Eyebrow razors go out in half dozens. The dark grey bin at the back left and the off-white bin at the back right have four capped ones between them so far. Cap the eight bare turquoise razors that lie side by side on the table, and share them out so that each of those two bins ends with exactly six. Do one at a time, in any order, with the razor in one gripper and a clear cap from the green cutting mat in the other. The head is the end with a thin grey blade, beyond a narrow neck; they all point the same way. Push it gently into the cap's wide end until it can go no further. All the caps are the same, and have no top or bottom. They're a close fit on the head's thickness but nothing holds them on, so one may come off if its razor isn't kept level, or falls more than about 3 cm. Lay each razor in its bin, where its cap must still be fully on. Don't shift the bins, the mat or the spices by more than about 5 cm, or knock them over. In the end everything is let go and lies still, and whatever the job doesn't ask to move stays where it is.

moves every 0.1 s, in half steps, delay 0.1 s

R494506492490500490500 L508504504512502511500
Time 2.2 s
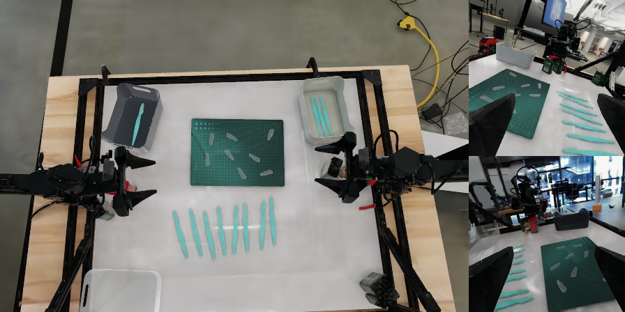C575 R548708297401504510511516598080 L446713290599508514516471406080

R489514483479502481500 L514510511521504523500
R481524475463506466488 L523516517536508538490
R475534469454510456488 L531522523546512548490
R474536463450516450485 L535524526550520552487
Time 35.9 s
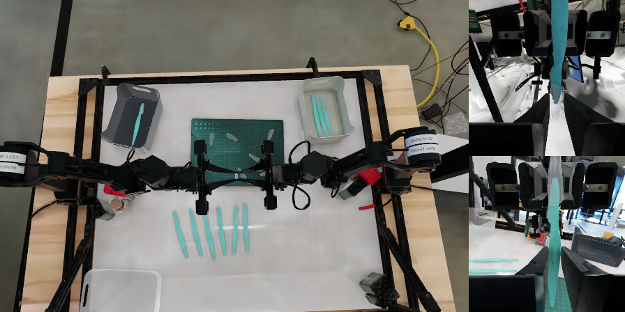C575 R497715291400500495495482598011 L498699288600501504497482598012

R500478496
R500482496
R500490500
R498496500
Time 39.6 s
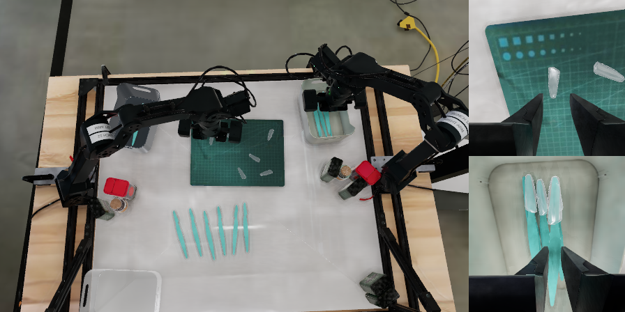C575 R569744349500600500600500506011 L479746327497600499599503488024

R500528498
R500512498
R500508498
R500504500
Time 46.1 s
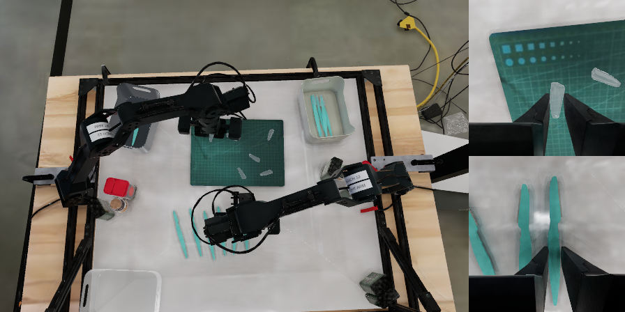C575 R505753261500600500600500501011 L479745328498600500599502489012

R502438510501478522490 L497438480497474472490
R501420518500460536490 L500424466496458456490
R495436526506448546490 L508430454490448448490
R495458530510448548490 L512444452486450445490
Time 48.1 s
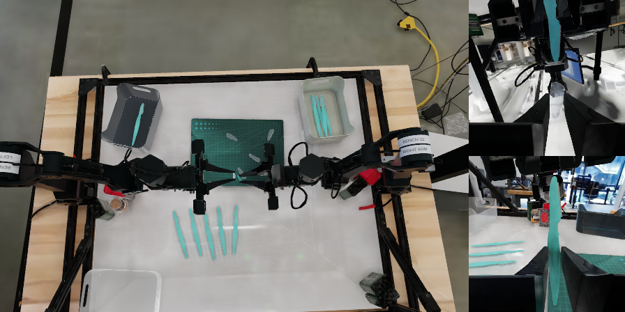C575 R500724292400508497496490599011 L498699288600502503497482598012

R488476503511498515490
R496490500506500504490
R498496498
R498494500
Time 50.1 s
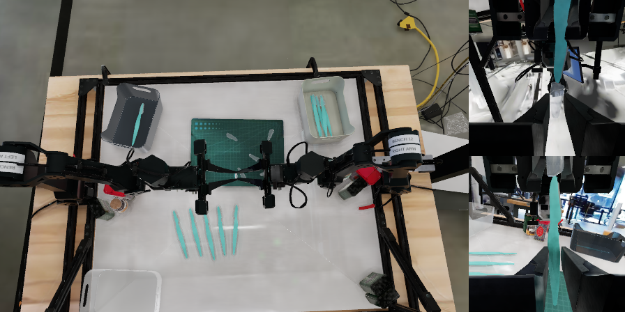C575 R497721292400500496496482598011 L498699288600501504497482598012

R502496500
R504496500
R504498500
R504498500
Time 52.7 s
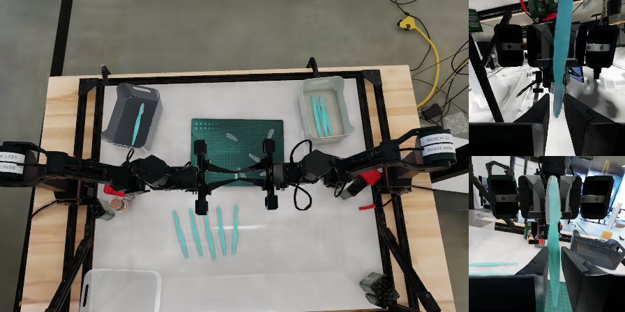C575 R497711291400501496496482598011 L498699287600501503497482598012

R500496500
hold
R500496498
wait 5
L500500500500500500514
L500502500500500500513
L498500500500500500511
R498504502 L496496500
R522504511492506492490 L470496497504500504500
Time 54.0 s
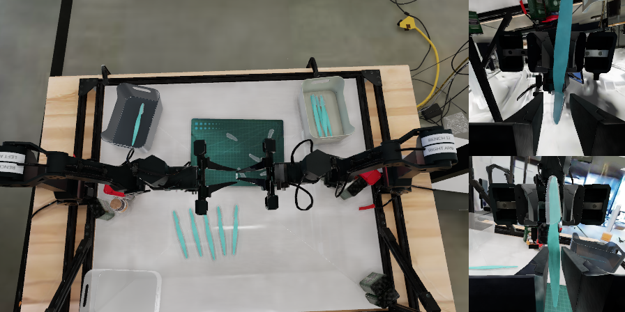C575 R498709290400499496496481598011 L498700288600502503497482598024

R545506520487514483490 L444502496508500510500
R564510537479528469490 L425520485523502533500
R572510549474536461490 L417536472534504550500
R572512557474544461490 L434552463539510560500
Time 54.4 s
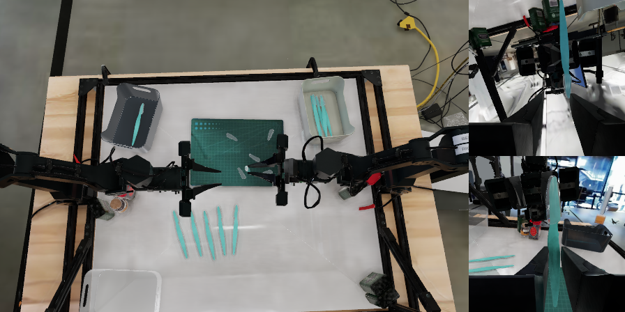C575 R507710295401514508507491599011 L486701286599516503501472596024

R563512559478548463490 L454552462539512560500
R561506559479550467490 L464550462537518560500
R565508561479552469490 L466550460535520558500
R569510563477552471490 L466550460531526557500
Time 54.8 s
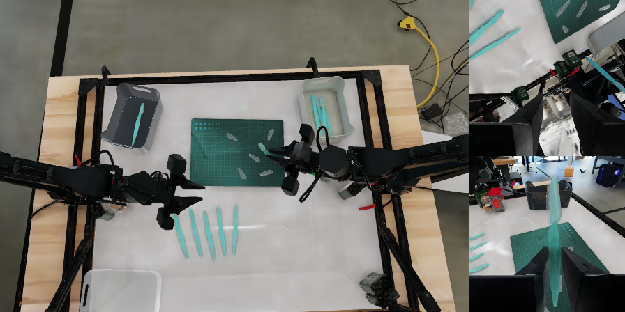C575 R520712307416541534538501592011 L476712278583555503527454584024

R571510565475552473490 L464554460529528559500
R573512567473554473490 L464554460525532559500
R573508565473554473490 L464552456521534559500
R577510569471554473490 L464556460519536559500
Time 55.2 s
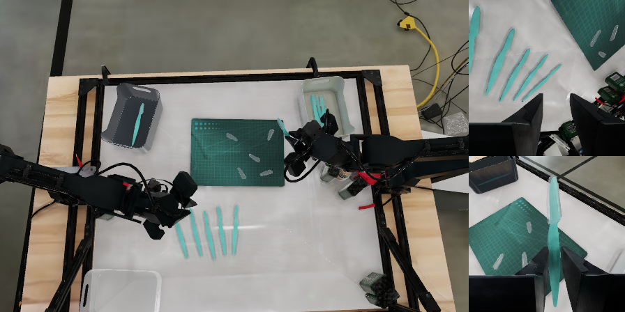C575 R534713320442563552570505571011 L469723270554584503562458566024

R581514572469554475490 L462560458515538559500
R585520574463552478490 L460570454510540556500
R589522576459550480490 L458578452505540558500
R587526576457548482490 L468570461502532544500
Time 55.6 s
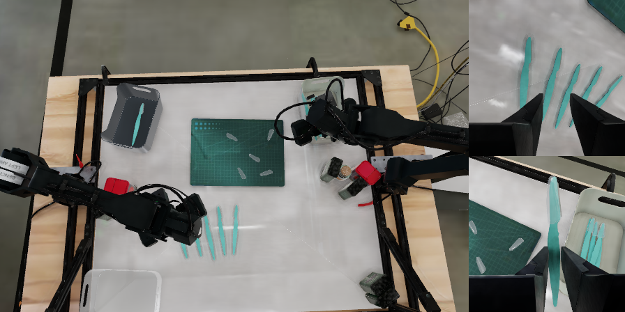C575 R550716335475582551592504539011 L461736261516599501589485542024

R585530572453546482490 L477556471501522530500
R562550551449534486490 L491530486499510512500
R541570530444522488490 L498510494
R518594509444510492490 L502498498
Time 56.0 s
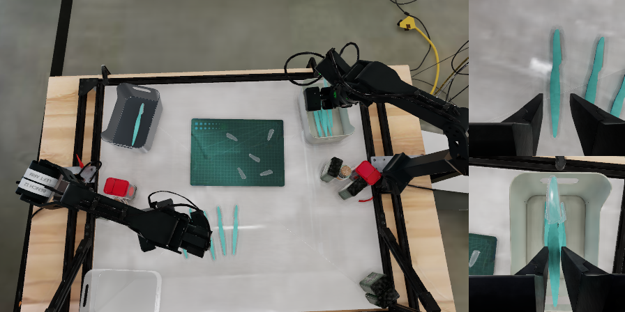C575 R565724348497597524599501511011 L456746256498600501595502530024

R506604498444506494490
R500592496466504496490
R500574498486502499490
R500544500
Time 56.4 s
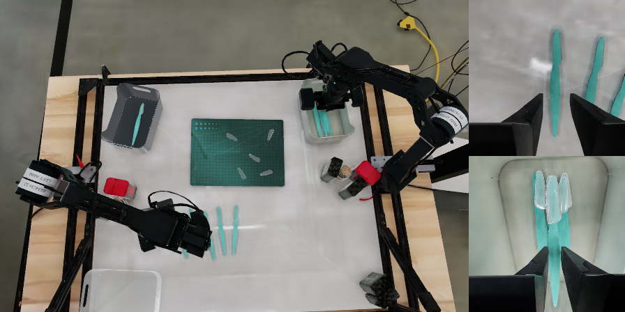C575 R566743348501600494600500507011 L456746256498600501595502530024

R500526500
R500514500
R502510500
R502504500
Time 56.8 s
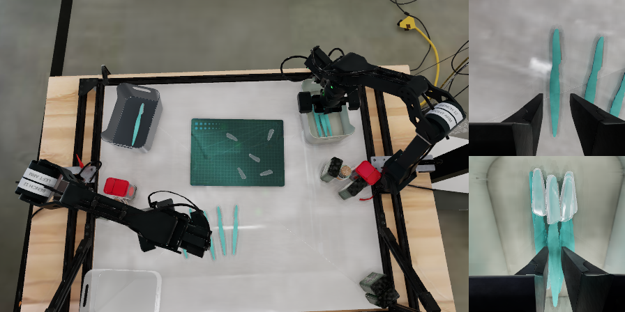C575 R566748348500600494600500506011 L456746256498600501595502530024

hold
hold
hold
hold
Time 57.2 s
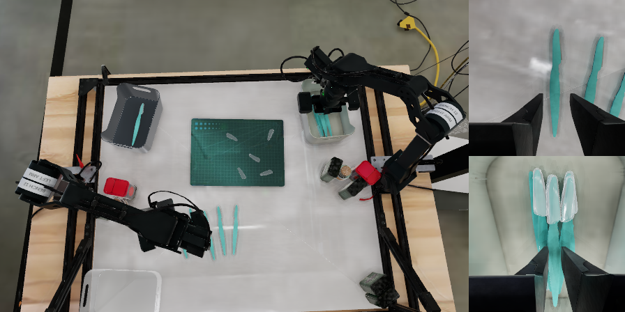C575 R566748348500600494600500506011 L456746256498600501595502530024

hold
hold
hold
hold
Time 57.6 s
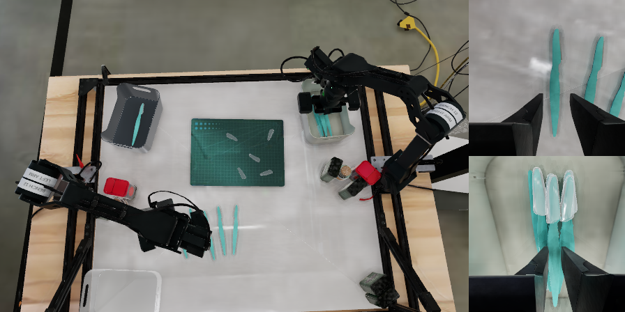C575 R566748348501600494600500506011 L456746256498600501595502530024

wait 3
R498500500500500500514 L502512500
R498500500500500500510 L502524498500502500500
R500498498500500500509 L500532498
R502496500 L500532498
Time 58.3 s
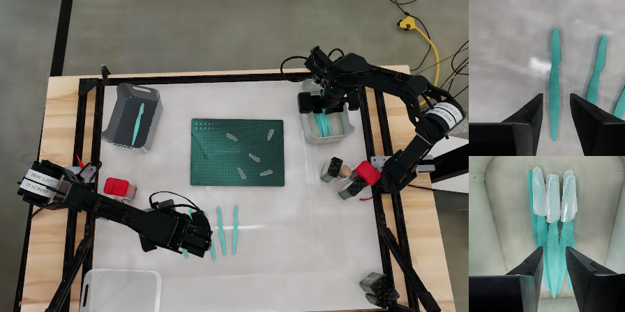C575 R566748348501600494600500506020 L456749256498600500596501530024

R500472498 L500526500
R498448500 L500518500
R496412502 L500508500500502500493
R496390500 L500506500500502502493
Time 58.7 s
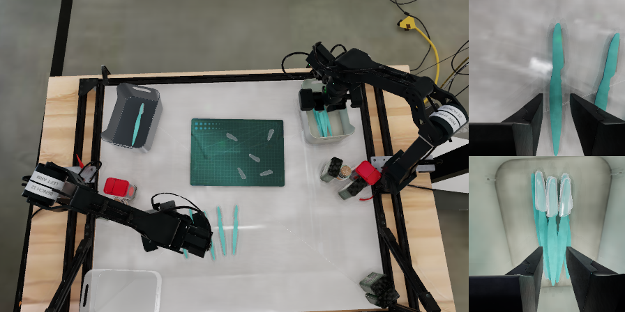C575 R566741349500600494600500506021 L457753256499600500596501529024

R456408490502482502500 L500504500500500502478
R419442476504466502500 L498504500500500500481
R391480471504456504500 L498504500500500500490
R385500471506454504500 L496504502502500502490
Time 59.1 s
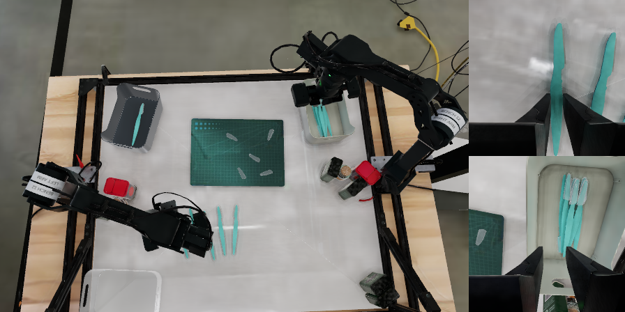C575 R555726345500600495598501521021 L457753256499600501596500528010

R381512469504452504500 L496498500502500504490
R379512471506452504500 L498492500
R381512471506452504500 L498480500
R381512471506452504500 L500468500
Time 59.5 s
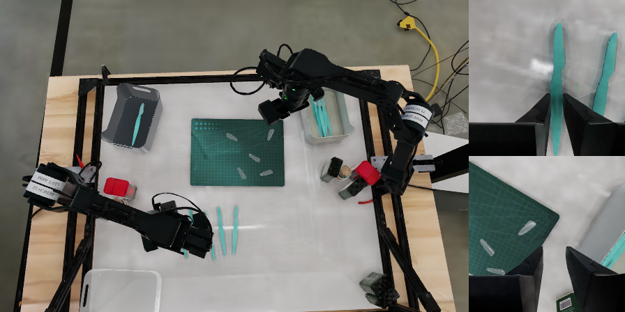C575 R534728340499600497587503549021 L456753256498600501596502528010

R383522471506454502500 L502462498
R387534471506458502500 L500464500
R395552473506462502500 L500478500
R403566474504466500500 L500494500
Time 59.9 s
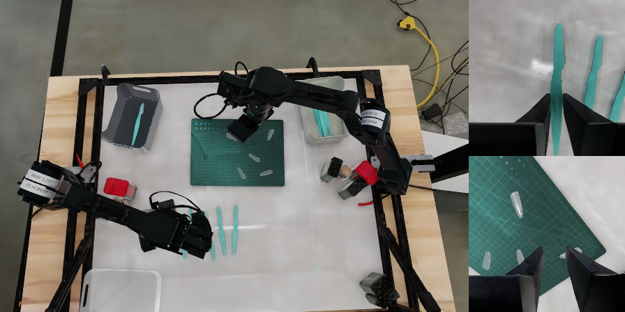C575 R509734333497600500565502576021 L456746256497600501596502528010

R429560483502478500500
R452548488502488502500
R478524497
R494506500
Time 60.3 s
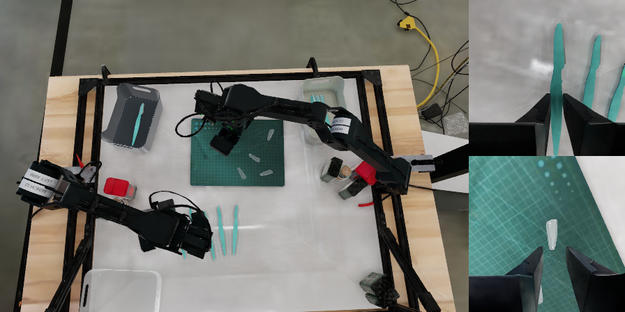C575 R496745329496600501554501584021 L456745256498600501596502528010

hold
hold
hold
hold
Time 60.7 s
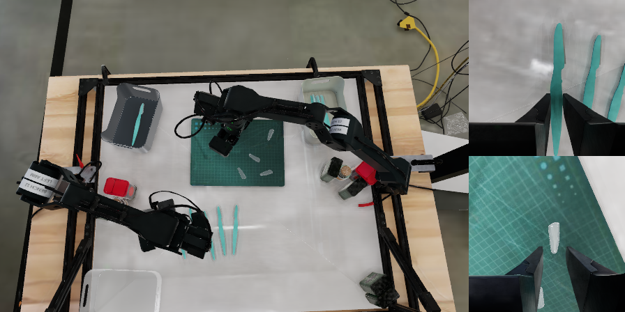C575 R496746329496600501553501585021 L456745256498600501596502528010

hold
R496510502498500496500
R496520510496502490500
R496526508496502492500
R500530504
R496522500
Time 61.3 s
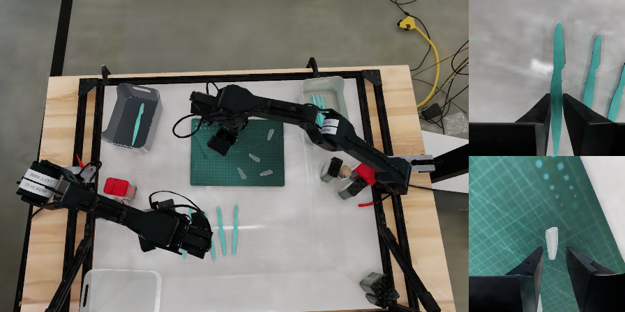C575 R495749330501600500554500584021 L456745256498600501596502528010

R498516498
R498508500
R500506500
R498502500500500500480
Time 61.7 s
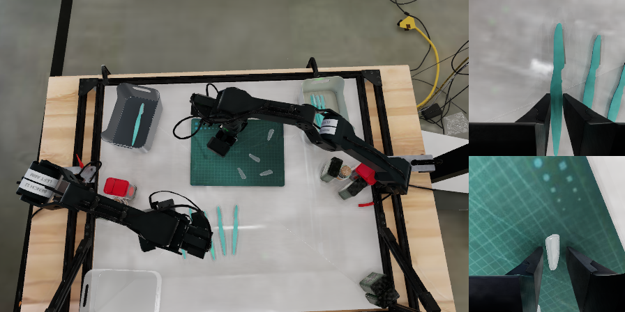C575 R495752330501600500554500584021 L456745256498600501596502528010

R500502498498500500480
R500502500500500500489
R500500500500500500488
R500496500500500500488
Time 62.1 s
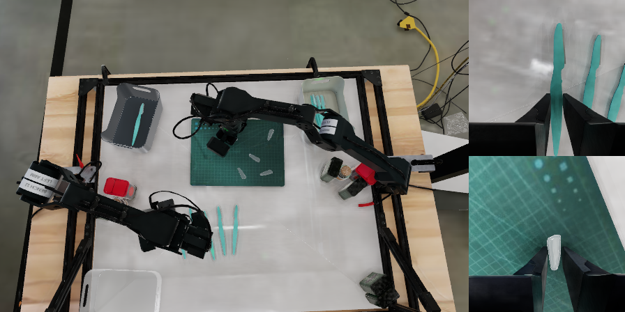C575 R495752330501600500554500584013 L456745256498600501596502528010

R500490500
R502478500
R504468500
R504460498
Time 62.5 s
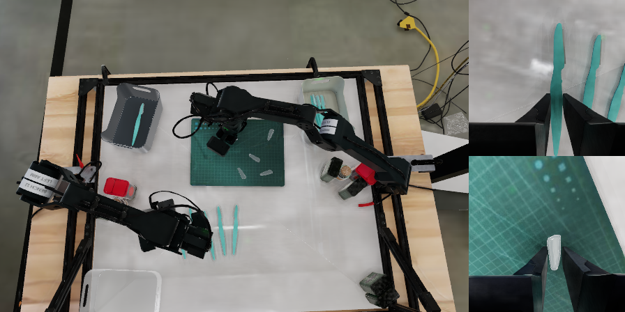C575 R495750330501600500554500584013 L456745256498600501596502528010

R506466496500500502490
R502480498
R500492500
hold
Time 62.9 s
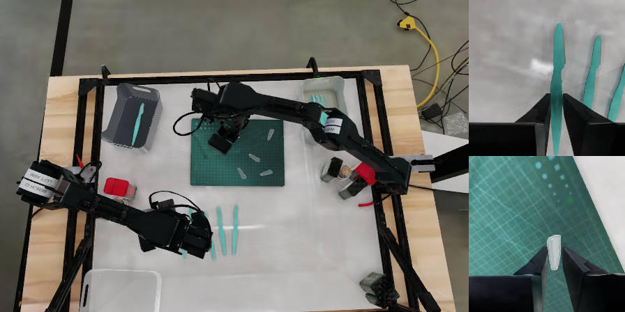C575 R496744330500600500554500584013 L456745256498600501596502528010

hold
R502480496500506506490 L500486500500506494490
R506462496500514510490 L500474502501514488491
R509438482495538526490 L509466512503534474491
R513424471490560540490 L521466525506548462491
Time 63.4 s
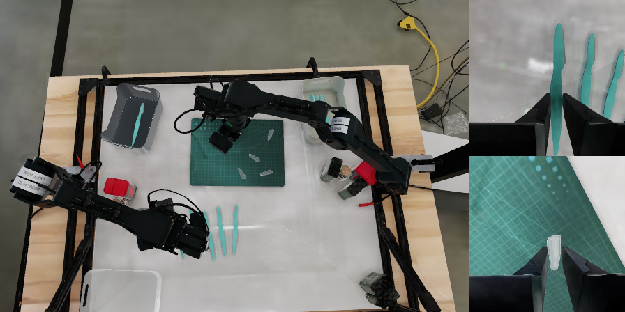C575 R497741330497600500557502582013 L456743256501600501597499524010

R512432460484570547490 L535474532512552456491
R512446454480568547490 L537480532516552459491
R512456452472564545490 L541484534518550459491
R512458454468562545490 L541486534522550459491
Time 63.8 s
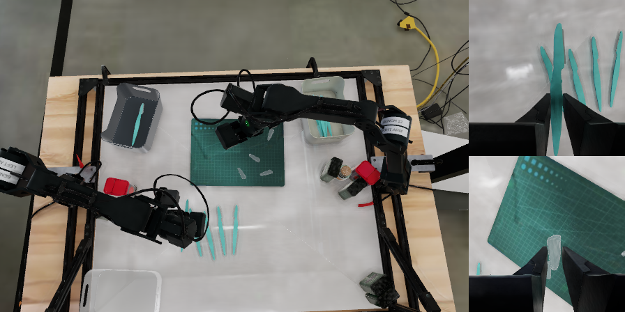C575 R499727321464593498584534543013 L463737262532595502594469485010

R512456454464560544490 L541486534526546459491
R512456452458558544490 L541486534530544459490
R512456452452554544490 L541486534532544459490
R512454454450550546490 L540486536536542458490
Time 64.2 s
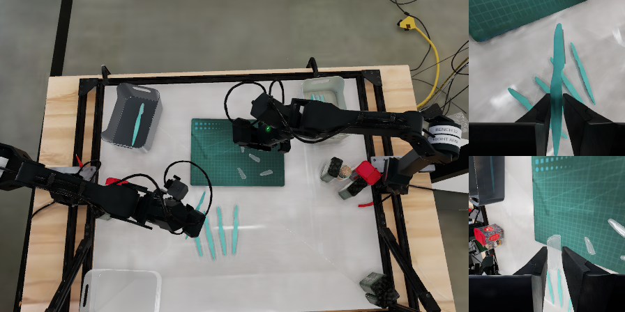C575 R502718312436577497577564495013 L471735269558582503571452450010

R514454455446544546490 L541484534540538458490
R514454455444542544490 L539486534542536460491
R514456453438536543490 L539484534544532460490
R512452454436532545490 L538486536546530460491
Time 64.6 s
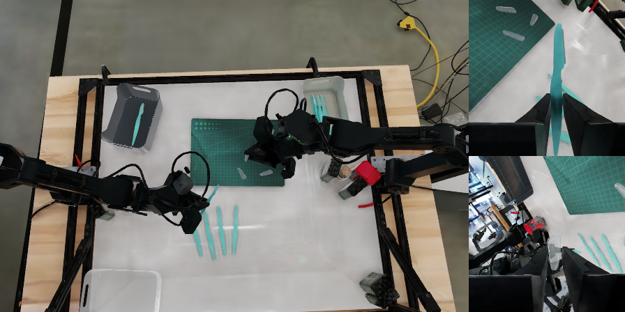C575 R504709304417555496551573454013 L478733275577564504544452424010

R512458454434526543490 L539486534548526460491
R510454454432522543490 L539486534550522460491
R490462456430516545490 L539482534552518458491
R472472455430510545490 L539480534552516458491
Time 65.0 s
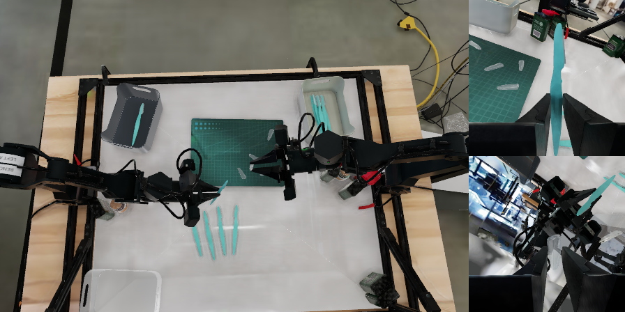C575 R506700293403522495515548413013 L487730283593535504514476404010

R458488464449506532490 L539472532554512460491
R453500476465502520490 L539464530554508460491
R470504491486502509490 L531464521541502468490
R492500498 L523468513529502479491
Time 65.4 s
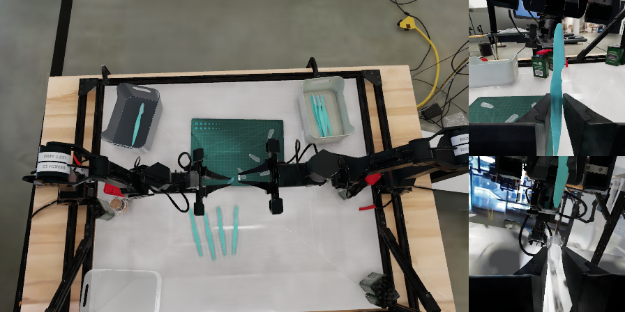C575 R498698286400501495505519402013 L495724290600507504503510401010

L512484505512500491491
L504494502
hold
hold
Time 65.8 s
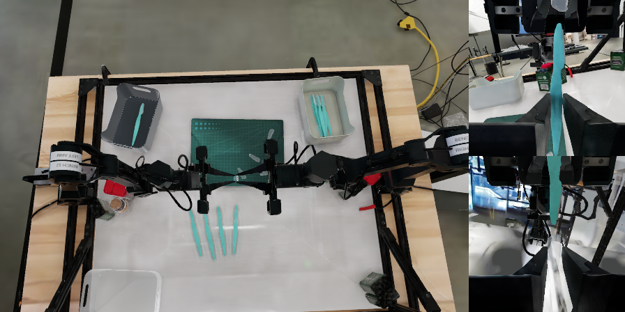C575 R497698286400500496504518402013 L497722291600500504504519402010

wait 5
L502498500
L506492500
L506492498
L506494498
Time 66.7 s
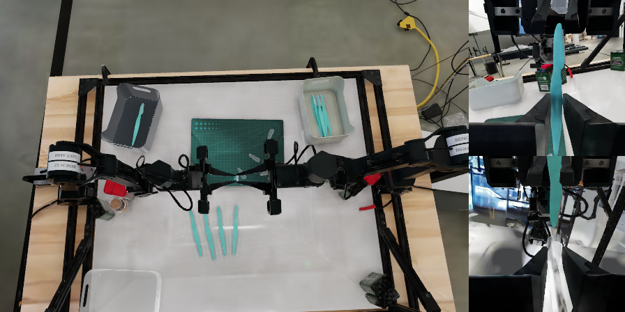C575 R498698286400500496504518402013 L498721291600501504504519402010

L504494500
hold
hold
hold
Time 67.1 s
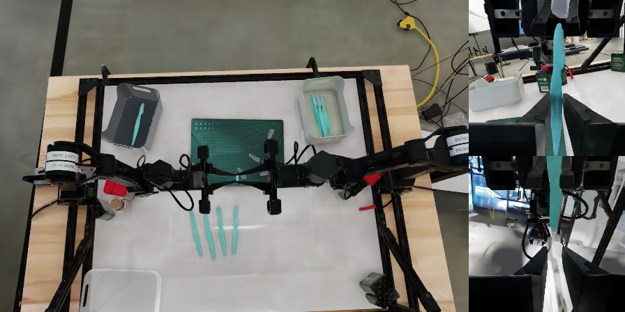C575 R498698286400500496504518402013 L498720291600500504504519402010

hold
L502498498
L502496496498500500491
L502494498
L500496500
L498498500
L496498500
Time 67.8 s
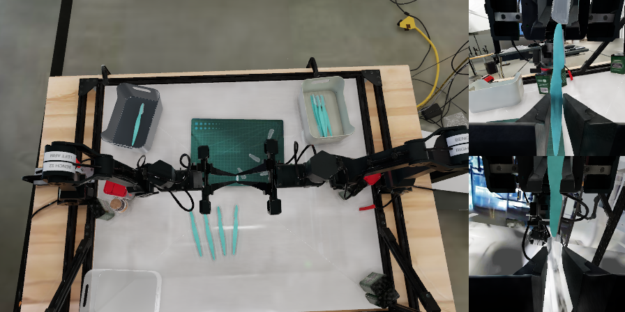C575 R498698286400500496504518402013 L499719290600500504504518402010

L496498500
L496498500
L498498500
L502500500
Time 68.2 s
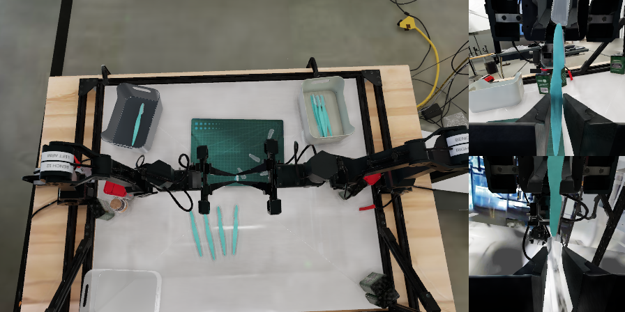C575 R498697286400499496504518402013 L498719290600500504504518402010

L504498498
L506498498
L502500500
L498498500
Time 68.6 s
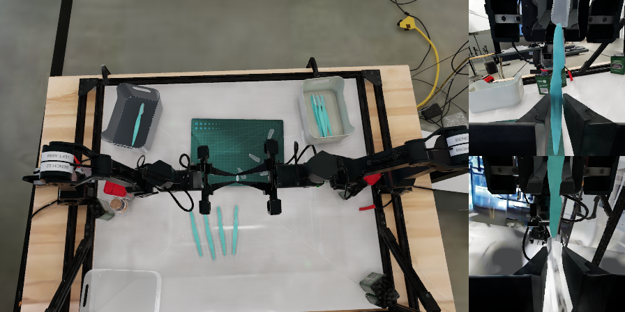C575 R498697286400499496504518402013 L499718290600500504504518402010

hold
hold
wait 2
L500494498
L500486498
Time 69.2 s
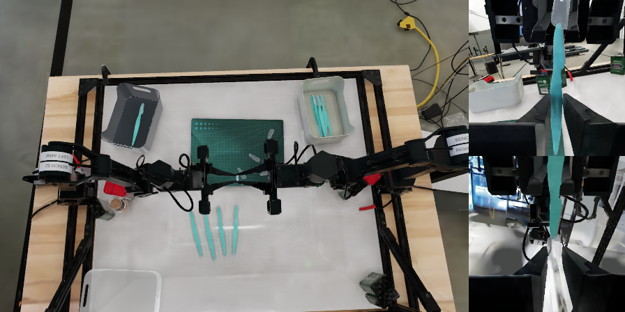C575 R498697286400500496504518402013 L498718290600501504504518402010

L500474496
L500468494
L502468494
L500470494
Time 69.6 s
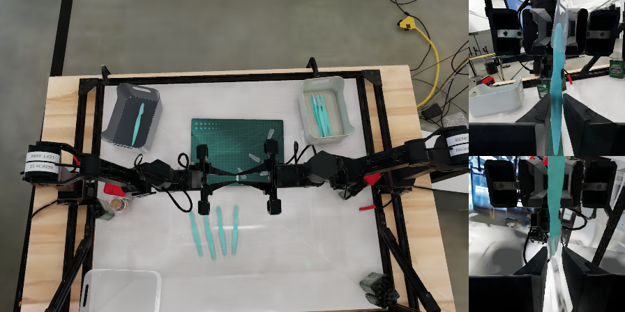C575 R498697286400500496504518402013 L498714289600501504504518402010

L500476496
L500480498
L500490498
L500496500
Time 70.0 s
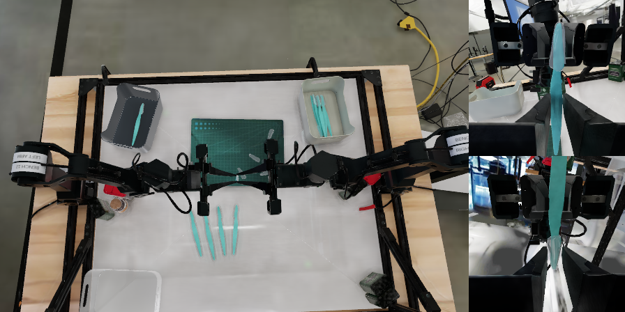C575 R498697286400499496504518402013 L498709288600501504504518402010

L502496500
hold
L502494500
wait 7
R500500500500498500514
R500500498500498500513
R502500500500500500511
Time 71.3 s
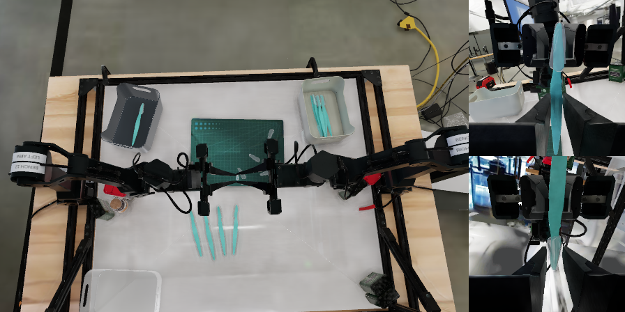C575 R498697286400500496504518402019 L499708288600500504504518402010

R504496500 L498506500
R528498501500500496500 L474506509494494510491
R552500502500500490500 L449506518485488519491
R566520507501500468500 L428510535477474531491
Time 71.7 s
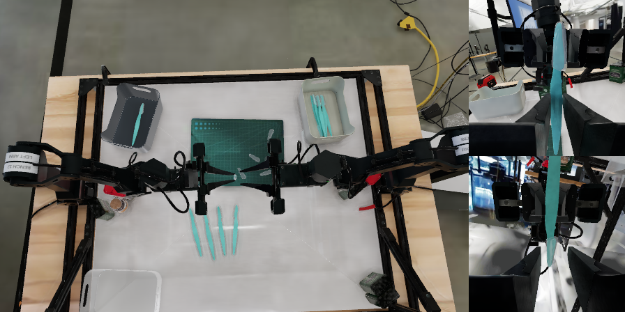C575 R500697287400501496504518402025 L497708289600502505505517402010

R567536513502500450500 L418512548474464539491
R547550516503498442500 L417514556474458541491
R527552517503498442500 L423514561476454539491
R513552517503500442500 L423512563476450535491
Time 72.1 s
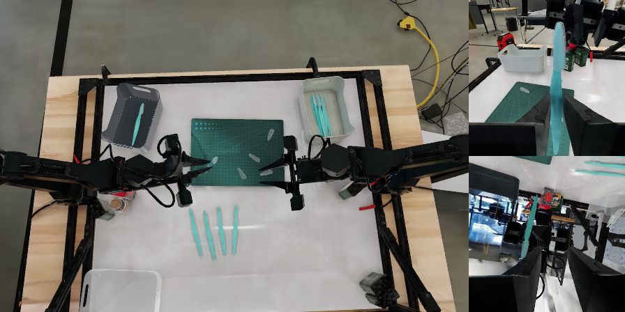C575 R512706289406535496511518402025 L480710299591532528529503404010

R513554517503500442500 L419512564477450533491
R511556519503500442500 L417514566473450533491
R511552519503498442500 L415512568473450533490
R511554517503498442500 L411516570471448533491
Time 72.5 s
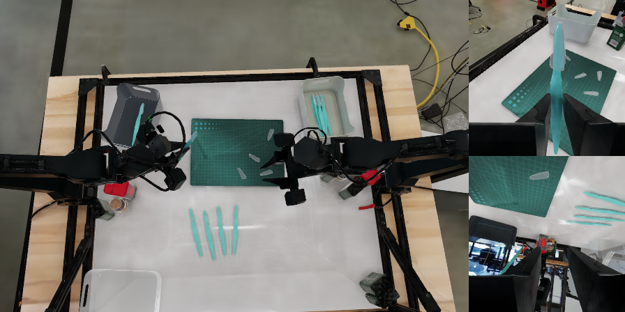C575 R515717293428570497517514403025 L463712312566557548560498420010

R513556517501498442500 L409516572469448531491
R511558519501500442500 L403522576465450528491
R513562519503500440500 L399524576461452526491
R513570521503500442500 L397526576457454524491
